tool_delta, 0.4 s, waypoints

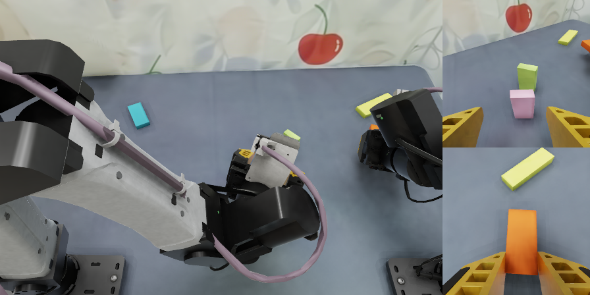R 307 492 335, 16 73 67, 98 -1 -22, 29. L 86 459 276, 34 36 87, 92 5 -38, 62. Camera 537, 0 83 56, 100 -1 0

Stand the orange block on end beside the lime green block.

R524486487503488515471 L523435486516499487501
